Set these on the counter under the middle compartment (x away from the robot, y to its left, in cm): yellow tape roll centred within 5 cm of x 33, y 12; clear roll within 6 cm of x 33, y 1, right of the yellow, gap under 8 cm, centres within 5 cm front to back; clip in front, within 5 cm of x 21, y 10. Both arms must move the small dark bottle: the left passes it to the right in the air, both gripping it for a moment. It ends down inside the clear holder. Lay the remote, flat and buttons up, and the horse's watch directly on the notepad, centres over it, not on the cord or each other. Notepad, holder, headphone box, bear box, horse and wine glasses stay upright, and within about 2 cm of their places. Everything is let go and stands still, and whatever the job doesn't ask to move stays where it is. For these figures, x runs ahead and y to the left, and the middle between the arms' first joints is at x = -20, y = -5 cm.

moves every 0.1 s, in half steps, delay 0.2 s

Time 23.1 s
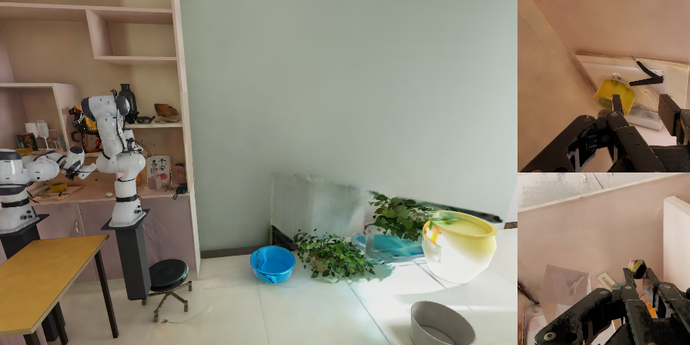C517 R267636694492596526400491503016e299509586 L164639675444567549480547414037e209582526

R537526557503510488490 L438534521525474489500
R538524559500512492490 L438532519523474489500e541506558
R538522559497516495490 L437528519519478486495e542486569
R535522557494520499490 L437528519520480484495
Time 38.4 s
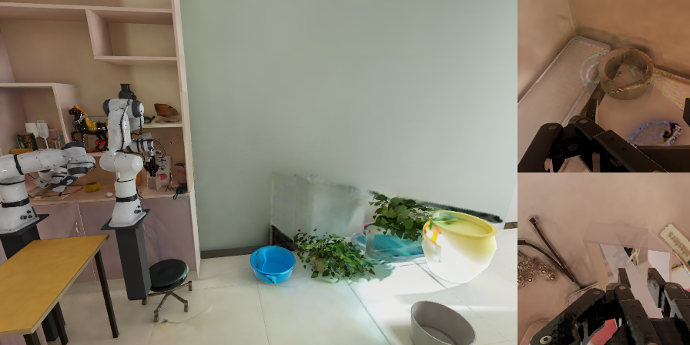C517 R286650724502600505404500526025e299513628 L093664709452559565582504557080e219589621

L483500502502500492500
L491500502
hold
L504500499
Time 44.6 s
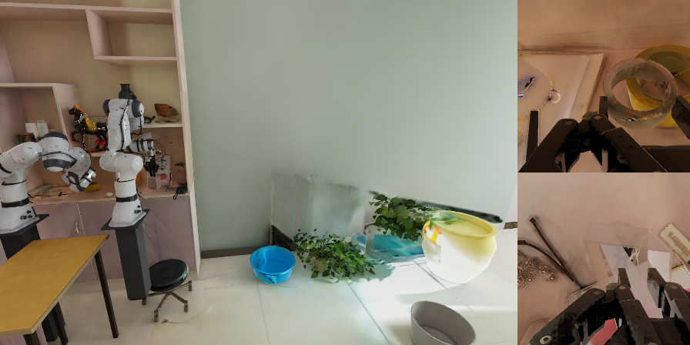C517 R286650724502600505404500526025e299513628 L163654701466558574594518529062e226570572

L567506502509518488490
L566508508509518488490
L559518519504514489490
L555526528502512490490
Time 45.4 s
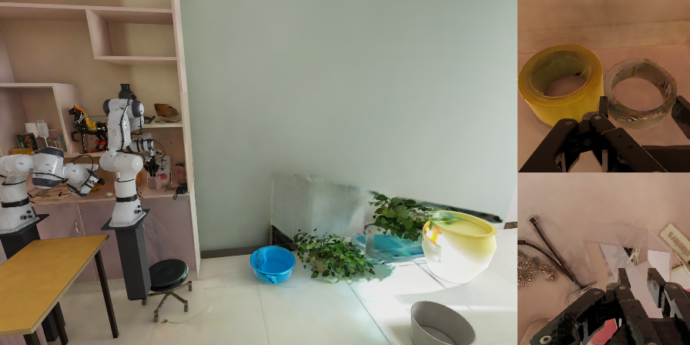C517 R286650724502600505404500526025e299513628 L188662708491556582600501510062e227586560

L518520532
L507510516
L505512507498498500490
L503516505
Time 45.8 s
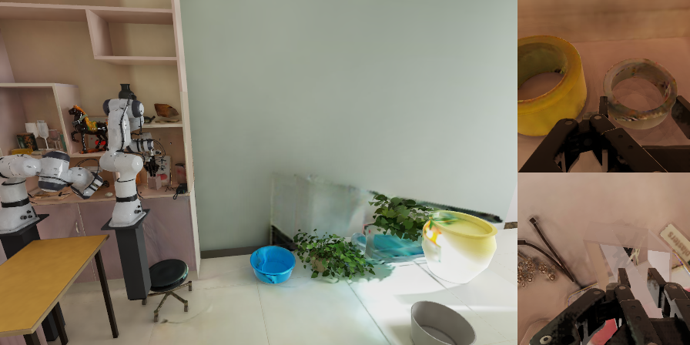C517 R286650724502600505404500526025e299513628 L191668714491558581599500511062e228592565

L504518511496498499490
L499514514
L502510511e501504513
L503506503
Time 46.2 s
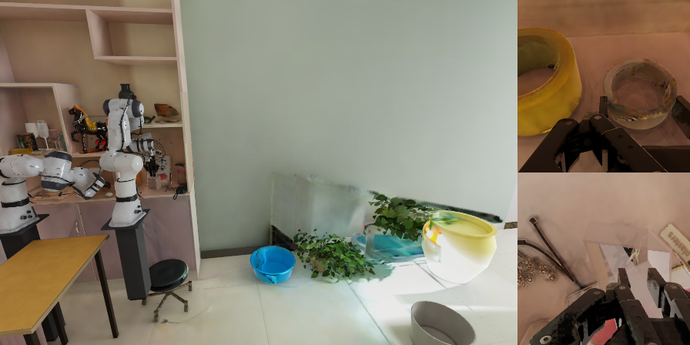C517 R286650724502600505404500526025e299513628 L192671715490560580599500512062e229592568

L502508500
L498510500
L500510500
L500506500500498500514
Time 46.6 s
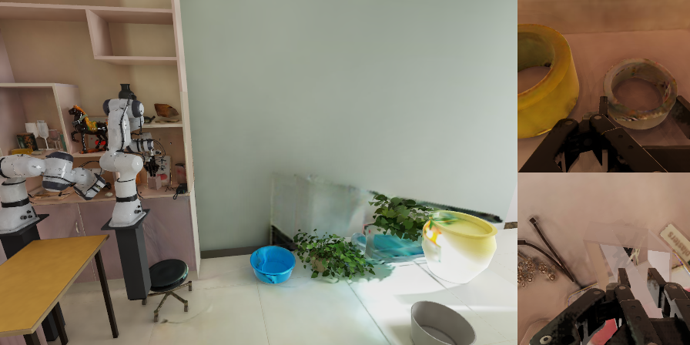C517 R286650724502600505404500526025e299513628 L192673716490560579599500512062e229594569

L500502500498500500514
L500502500498500500514
L500500500498500500507
hold
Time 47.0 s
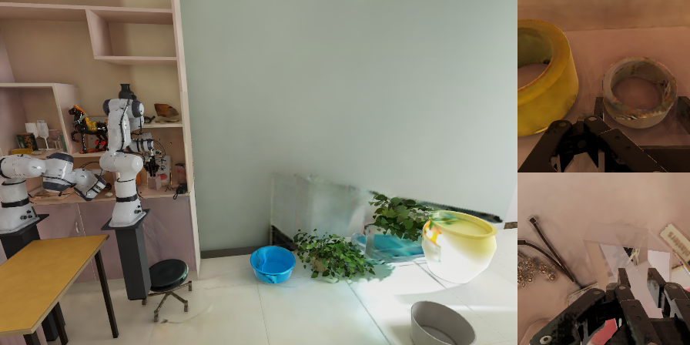C517 R286650724502600505404500526025e299513628 L192674716490560579599500512076e229594570

hold
hold
hold
hold
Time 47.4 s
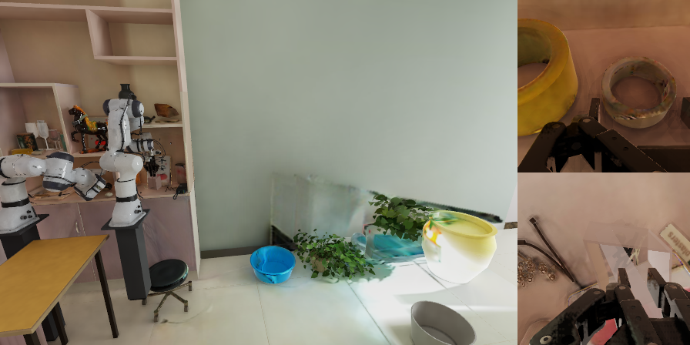C517 R286650724502600505404500526025e299513628 L192674716490560579599500512076e229593570

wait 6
L496488472497502503500
L489476445492504507500
L493474439492504507500
L484480450485508511500
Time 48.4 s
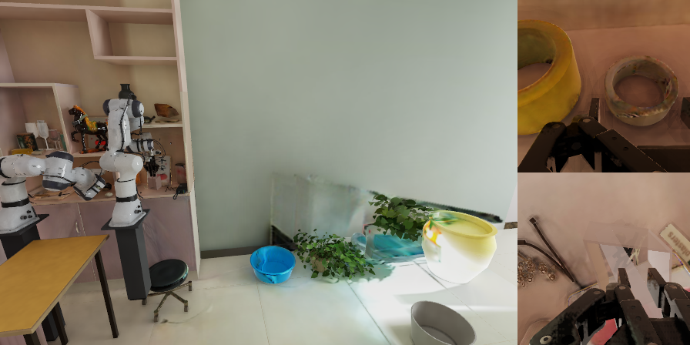C517 R286650724502600505404500526025e299513628 L191672711489562578599503511076e228590568

L467488462482510519500
L451490461475512523500
L456488458475514523500
L456490458473516523500
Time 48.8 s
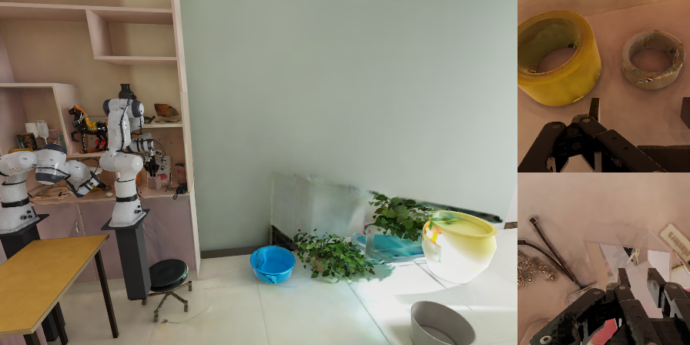C517 R286650724502600505404500526025e299513628 L185669701486570570599517502076e227578564

L454492459474516525500
L455492464474516525505
L456492466476516526505
L451492469476516526500
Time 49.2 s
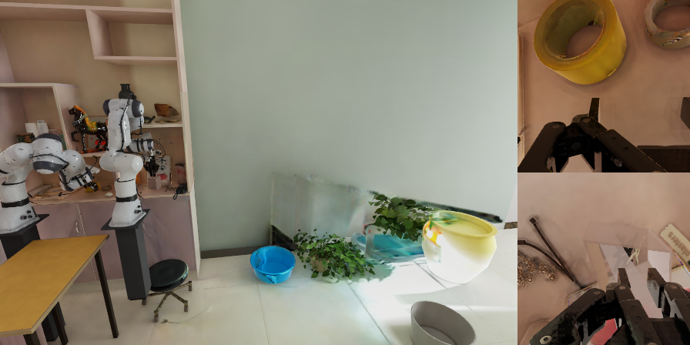C517 R286650724502600505404500526025e299513628 L176667693480579557593534486077e225565565

L451494469474514525500
L453496471474514525500
L453496473476516524500
L450496475476516524500
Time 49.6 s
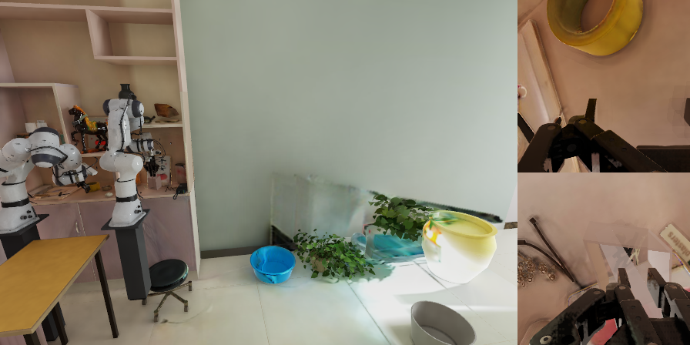C517 R286650724502600505404500526025e299513628 L166666686471584545583546467081e223559567

L450498475476516526500
L451496479476516526500e508522491
L449498481478516526500
L447498482478516526505
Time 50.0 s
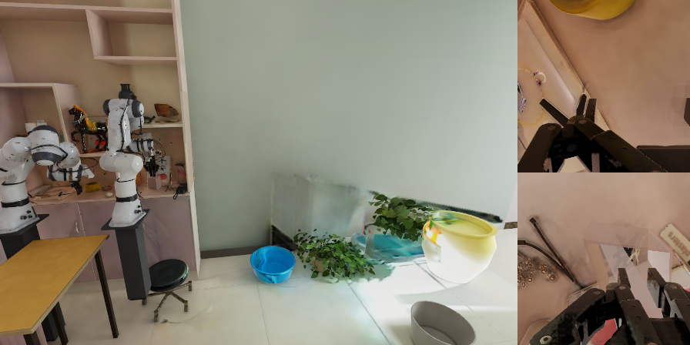C517 R286650724502600505404500526025e299513628 L154666680459585533566552446081e223559567

L450500485476516526505
L448500487474516525500
L443500488476516526500
L443502490476514526500
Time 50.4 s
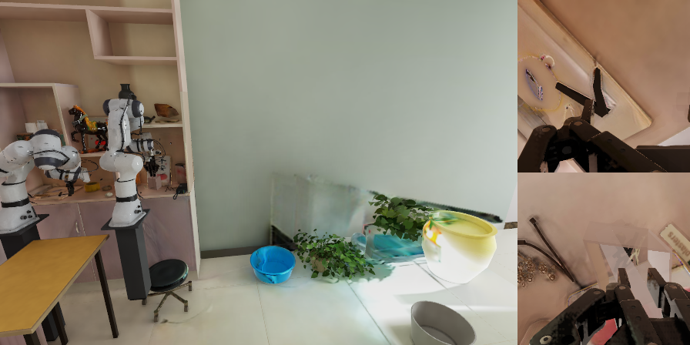C517 R286650724502600505404500526025e299513628 L142666676447581523548552429086e225565568

L443504490476514526500
L442504494474514525500
L440506495473516523500
L437506499471514520500
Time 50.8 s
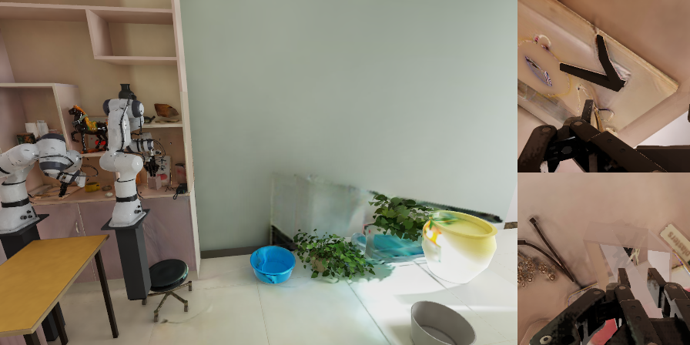C517 R286650724502600505404500526025e299513628 L132667673436575516533545417086e227570573

L434504500471512520500e510542549
L434504504470512516500e505538560
L440506503469510512500
L460504506480506506500
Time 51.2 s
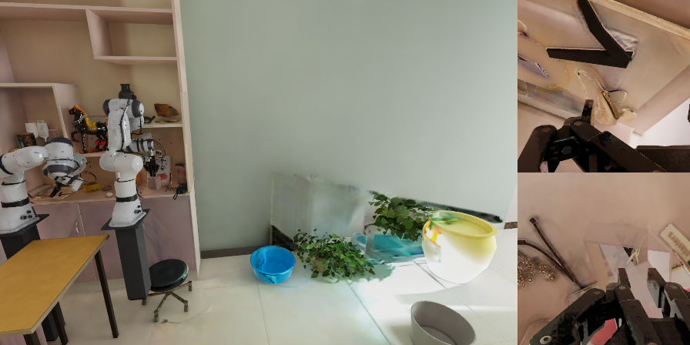C517 R286650724502600505404500526025e299513628 L118668671427568506519528406086e228576582

L467504509485504503500
L472502506484506501500
L468502505484504501500
L474502509487502501500
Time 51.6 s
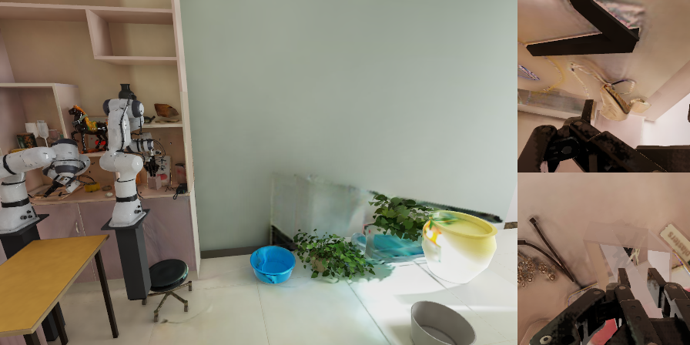C517 R286650724502600505404500526025e299513628 L110669671425566499514514402086e228579592

L482500508492502500500
L491498504
L491498504494500499500
L489500504492500498500
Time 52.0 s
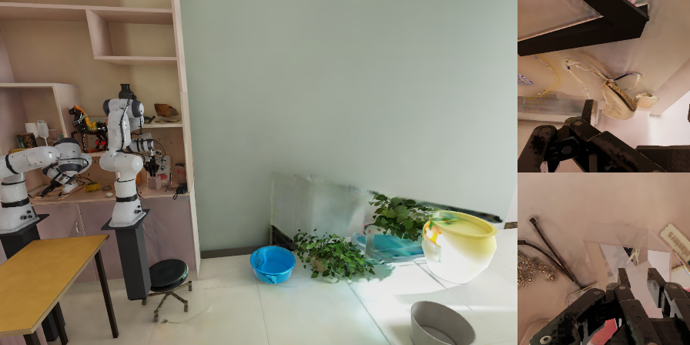C517 R286650724502600505404500526025e299513628 L106669672425566495513507401086e227579598

L484502507492500498500
L484500507492502498500
L490500506494502499500
L497500505
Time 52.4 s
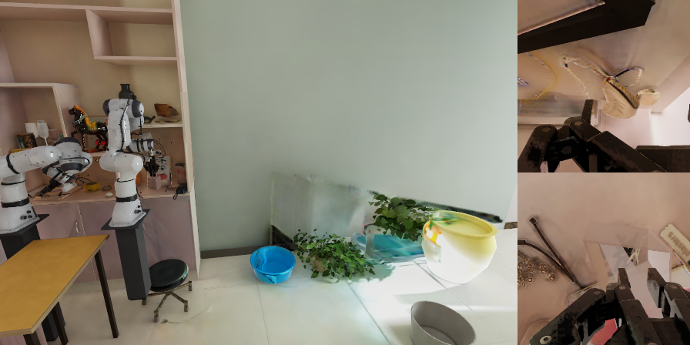C517 R286650724502600505404500526025e299513628 L103669672426567491512500401086e226578602

hold
hold
hold
L496504501
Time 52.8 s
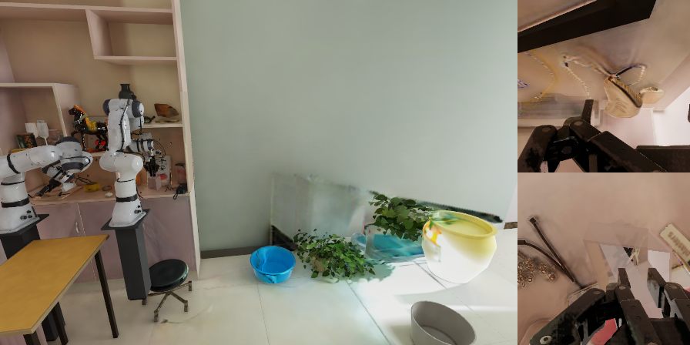C517 R286650724502600505404500526025e299513628 L102669672426567491512499401086e225578604

L492506500
L485508501
L485508501
L485508501
L487508501
L489508502
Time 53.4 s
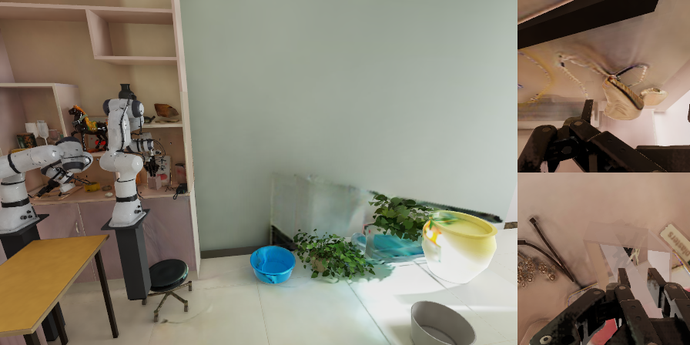C517 R286650724502600505404500526025e299513628 L099671672426567490512499401086e224578606

L491510502
L492510500
L490512500
L489510502
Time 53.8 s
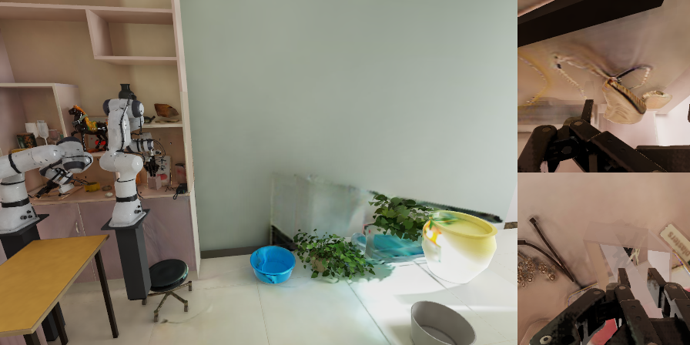C517 R286650724502600505404500526025e299513628 L098672672426567490512499401086e224579608

L493512503
L497514503
L500510502
L497510503
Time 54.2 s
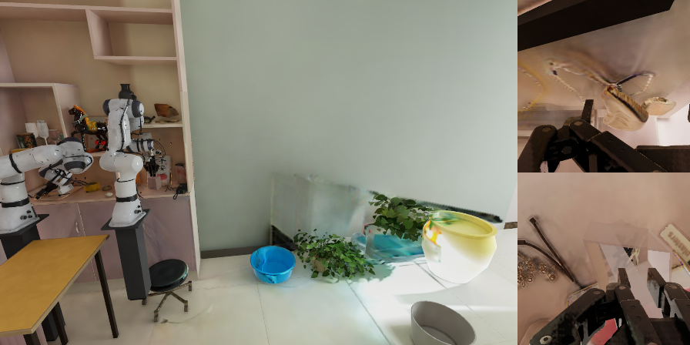C517 R286650724502600505404500526025e299513628 L097674671426567490512499401086e223580610

L497512503
L500500500
L500500500
hold
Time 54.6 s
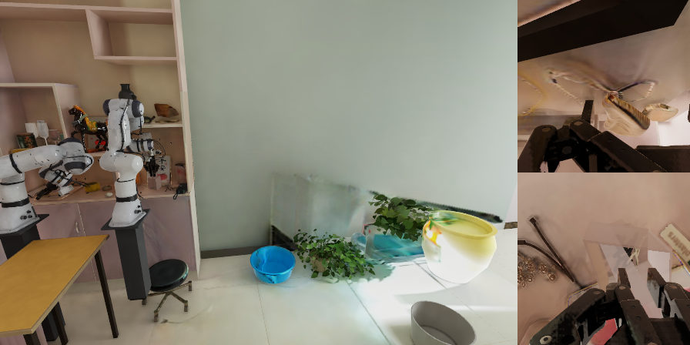C517 R286650724502600505404500526025e299513628 L097675672426567491512500401086e223580611

hold
L500496500
L500492500
L500492500500500500460
L502496500500500500460
L502498500500500500460
L500498500500500500468
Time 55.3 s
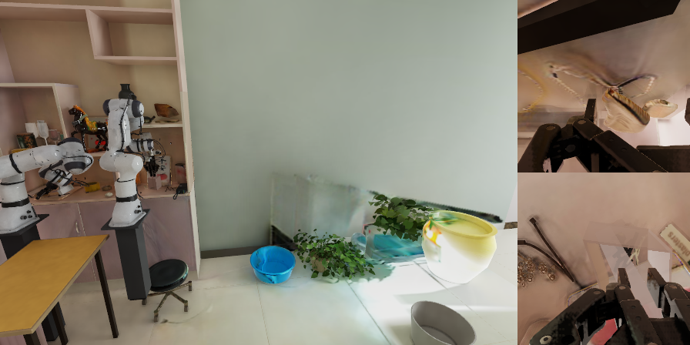C517 R286650724502600505404500526025e299513628 L097674671426567491512500401071e223580610

L498502498500500500478
L498502498500500500478
L500502498500500500478
hold
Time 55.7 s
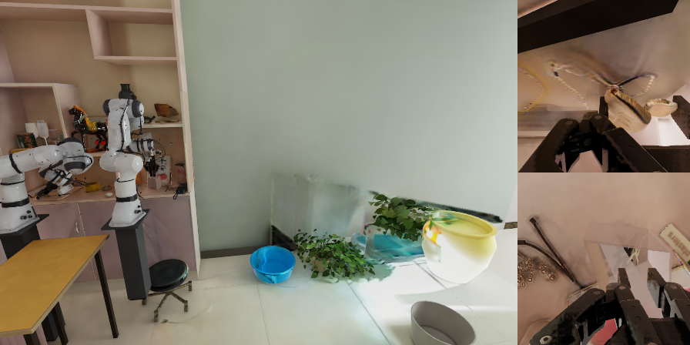C517 R286650724502600505404500526025e299513628 L097674672426567491512500401062e224579607

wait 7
L514484503502506500490
L528466504505512503490
L551458509507518504490
L566464508507522506490
L561476513507520504490
L557484512505518503490
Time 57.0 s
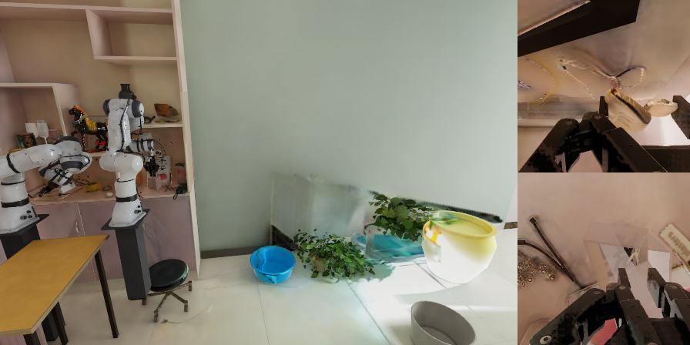C517 R286650724502600505404500526025e299513628 L108668673424565504498504400062e226576597

L561488513503518503490
L568490517502520502490
L567492512502520502490
L565496512500518502490
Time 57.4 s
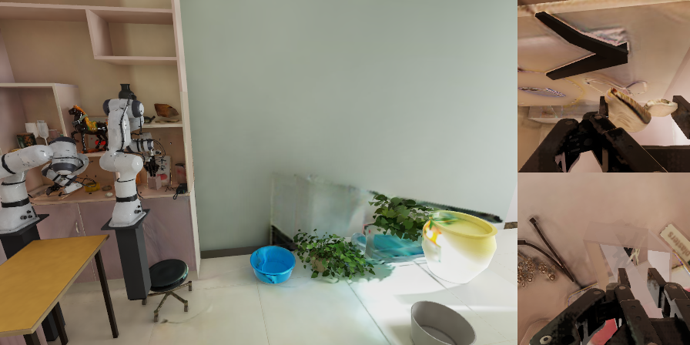C517 R286650724502600505404500526025e299513628 L119667676425564514486505401062e228575584

L565498514498518502490
L566500514498520502490
L568500515498522500490
L568502515498522500490
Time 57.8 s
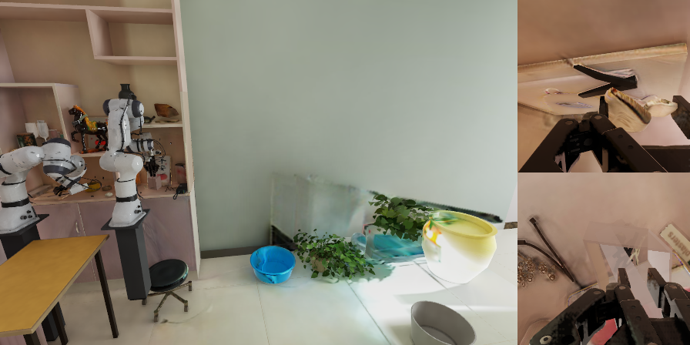C517 R286650724502600505404500526025e299513628 L133667678427564523472503404062e228575572

L566504514498522500490e492500459
L568504515498524500490
L566504514500524500490
L566506514498526500490
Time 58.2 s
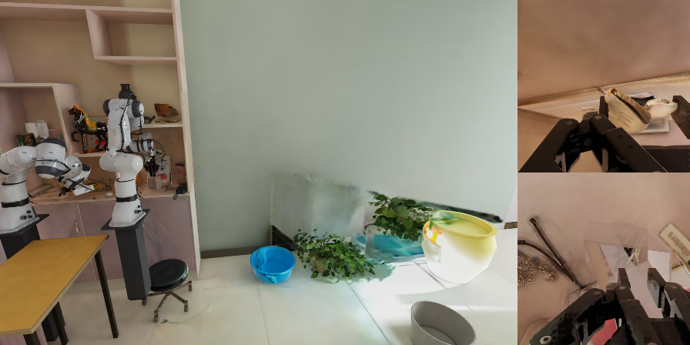C517 R286650724502600505404500526025e299513628 L149669681433565535455501411062e226573564

L568508515498526498490
L566508516498526498490
L537502510500514500490
L529502508500512500490
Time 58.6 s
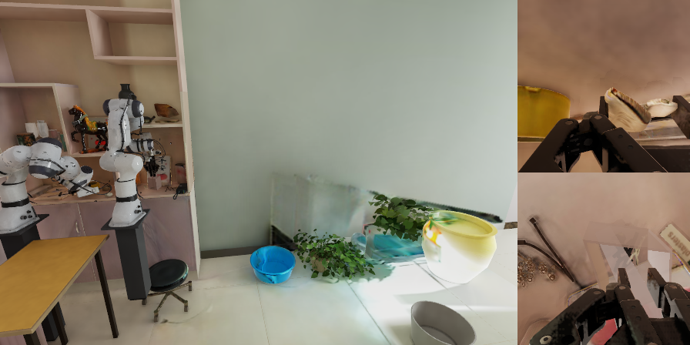C517 R286650724502600505404500526025e299513628 L161671683440566545440500420062e225572560

L532504511500514500490
L541506511500516498490
L529504508500512498490
L523502509500510500490
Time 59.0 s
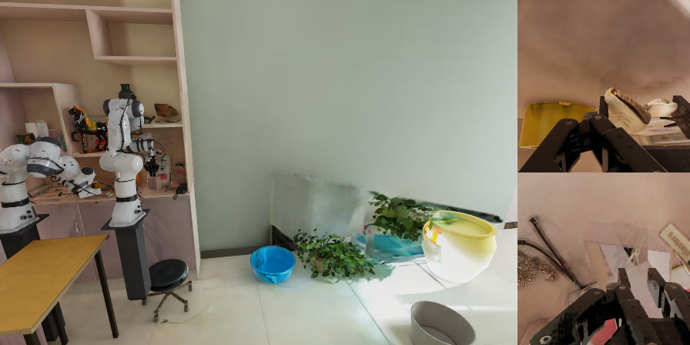C517 R286650724502600505404500526025e299513628 L169673684445567550433500426061e225570559

L517502508500508500490
L513504507
L509506506500504500490
L511508506500506500490
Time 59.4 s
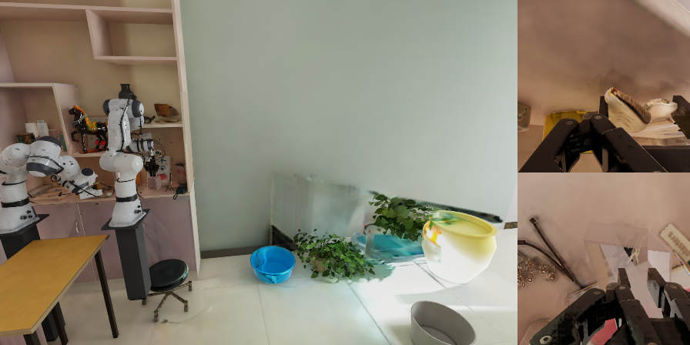C517 R286650724502600505404500526025e299513628 L172674684447567552429499429061e225570560

L510506508
L509506506502504498490
L507502506500502498522
L503502503500502500522
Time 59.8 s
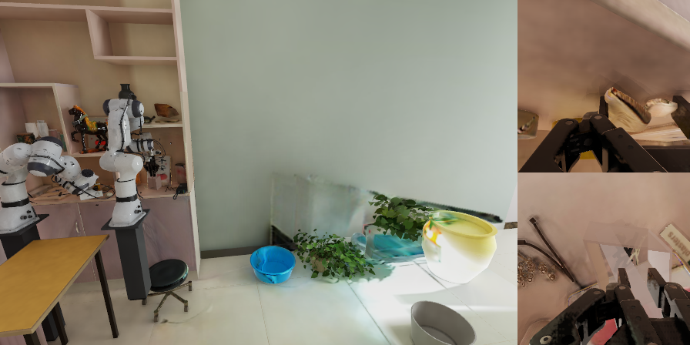C517 R286650724502600505404500526025e299513628 L173676685449567554427500431061e225570561

L503502503498500500522
L503498503500500500514
L501496504
L499496504
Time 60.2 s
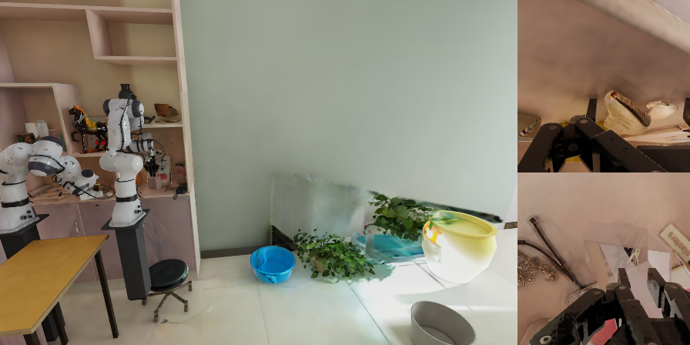C517 R286650724502600505404500526025e299513628 L174676685449567554427499432084e225570561

L500496502
L500498502
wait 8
R496490479506498489500 L505474487500496498500
R493480458515494479500 L510448473501492496500
R488480452517494479500 L511444468499494496500
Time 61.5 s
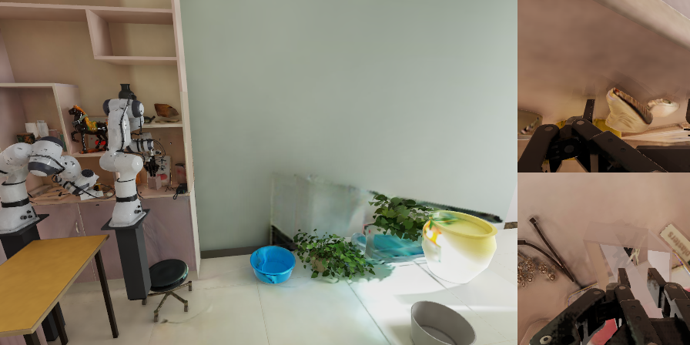C517 R287649724504600506403502526025e298512626 L174675685449567554428500431083e224569558

R491480455516494481500 L506452454497490493500
R498482463515494479500 L496456454498482489500
R494482462515496479500 L501458459498484489500
R487478456517496479500 L505458450498486489500
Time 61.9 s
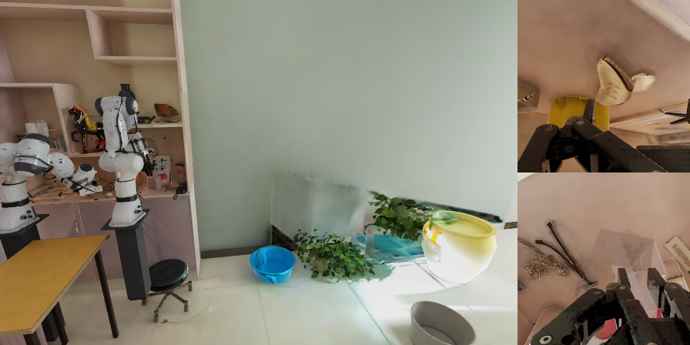C517 R285645714519597518403515521025e295509614 L175664678448570549434504425083e218564546

R490476459517496477500 L495458448496482489500
R492478461515498479500 L496460454494484490500
R488474459517498479500 L498460453492486490495e452480449
R490472459517498477500 L492458451492484490495e449486450
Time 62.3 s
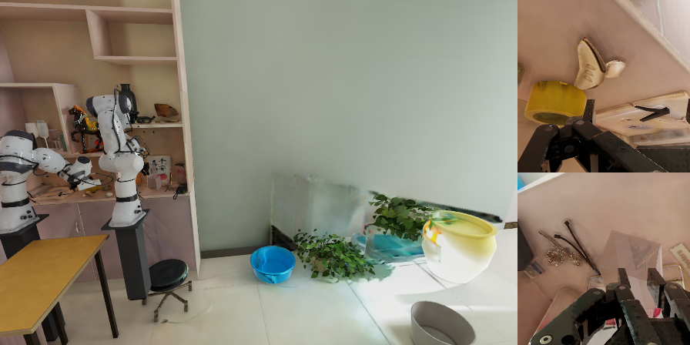C517 R282640705532590530406527521025e291508601 L176655668449575541444507418083e209559535

R490476459517498479500 L493458456492488490500
R487472456515498479500 L493456456492490490500
R489468457515496477500 L487454454488488487500
R489470457515498479500 L488456459488488489500
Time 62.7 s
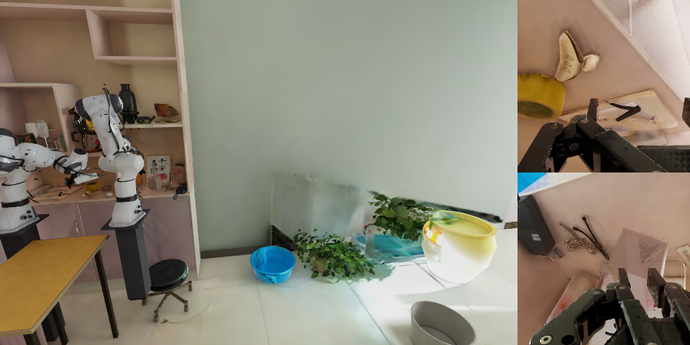C517 R280635697544580540410538523025e288509587 L175647659451581533452506412078e199556526

R485462446518498475500 L485448458486490487500
R484454439517496471500 L479438455483490484500
R476438423520494465500 L473422455480492479495
R477434415519492467500 L474420462480492477495e479504483
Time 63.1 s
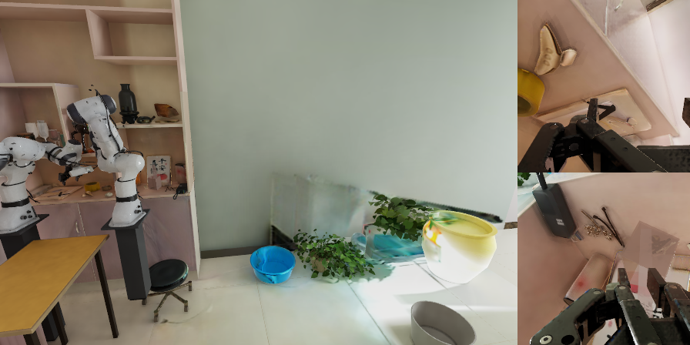C517 R276627687556565551418552525025e289513572 L172636650458589520460502408078e191553520

R481430416515490467500 L469418471484494478495e499506496
R482426414512488466500 L470414477486496479500
R484420415507486467500 L470414485490498481500
R481418416504482470500 L472416490490498479500
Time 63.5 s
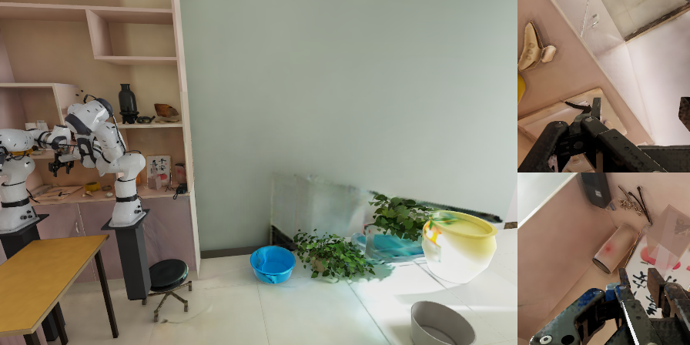C517 R272612671565542563431567526025e300521554 L167619643473596508464497407072e187553518

R484414423502478472505 L470414496496498483500
R485416425500474473505e627546489 L470414498498500483500
R490418434497472475500e633548508 L473414500501502484495
R490422441494470478500 L475416503501502484495
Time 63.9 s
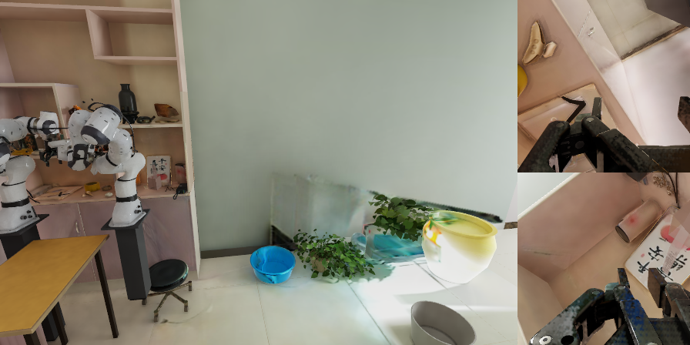C517 R268594655561526575443580518030e321531547 L162601642486599505465499406072e188550521

R492422453494468480500 L474414507505502487495
R490426461494468480500 L474414509507504487500
R488430469494466482500 L474414509510506490500
R487432473493466484500 L476416509510508490500
